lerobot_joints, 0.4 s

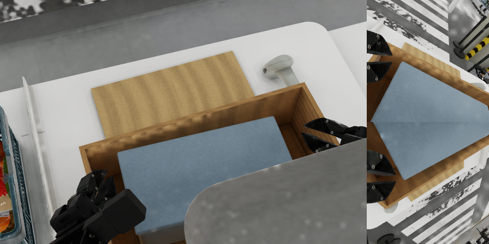R joints 22 -57 9 -125 -1 28 7, 444 -277 201, 77 26 -58, 62 -51 59, 10. L joints 1 39 -32 -126 -24 42 -19, 472 118 202, 75 -34 -57, -66 -41 -62, 11. Camera 29 117 1069, 50 -17 -85, -32 -95 0
{"right_j1.pos": 21.7, "right_j2.pos": -56.8, "right_j3.pos": 9.3, "right_j4.pos": -125.1, "right_j5.pos": -0.9, "right_j6.pos": 27.8, "right_j7.pos": 7.2, "right_grip.pos": 11, "left_j1.pos": 1.1, "left_j2.pos": 39.0, "left_j3.pos": -32.3, "left_j4.pos": -125.7, "left_j5.pos": -23.7, "left_j6.pos": 41.7, "left_j7.pos": -18.6, "left_grip.pos": 12}

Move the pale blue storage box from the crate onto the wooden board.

{"right_j1.pos": 12.5, "right_j2.pos": -61.9, "right_j3.pos": 18.2, "right_j4.pos": -125.8, "right_j5.pos": 7.3, "right_j6.pos": 34.3, "right_j7.pos": 14.6, "right_grip.pos": 10, "left_j1.pos": -9.2, "left_j2.pos": 41.8, "left_j3.pos": -41.5, "left_j4.pos": -124.5, "left_j5.pos": -31.2, "left_j6.pos": 46.8, "left_j7.pos": -30.0, "left_grip.pos": 11}
